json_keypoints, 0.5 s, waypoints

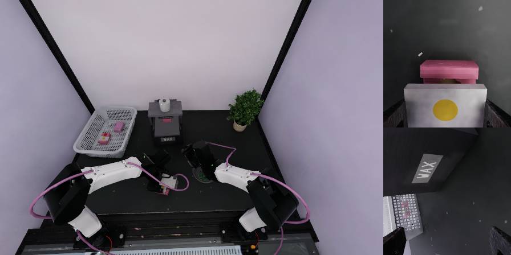R 343 -60 119, 68 50 -54, -30 -48 -83, 63. L 198 56 46, -2 -22 -97, -97 23 -4, 53. Camera -113 -54 847, 65 -4 -76, -4 -100 2
{"right": {"points": [262.0, -120.0, 183.2, 355.6, -39.7, 152.9, 330.8, -79.3, 84.6]}, "left": {"points": [199.7, 82.2, 162.9, 162.3, 64.1, 44.5, 233.5, 46.9, 47.3]}}

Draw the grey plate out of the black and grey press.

{"right": {"points": [294.1, -67.2, 160.8, 398.5, -0.9, 190.3, 392.8, -8.0, 106.9]}, "left": {"points": [199.6, 82.3, 162.9, 165.4, 63.5, 44.7, 230.3, 47.8, 47.2]}}
